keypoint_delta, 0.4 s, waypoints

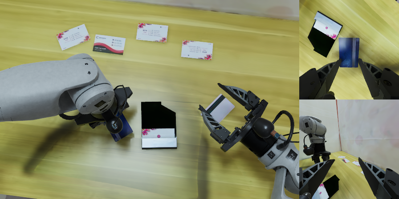R 143 785 189, -73 4 68, 68 7 73, 73. L -97 914 169, 10 99 -7, -85 5 -53, 53. Camera 967, 0 97 23, 100 0 0

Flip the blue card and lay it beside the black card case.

R489506518492487468466486478 L463479524594478451568461467
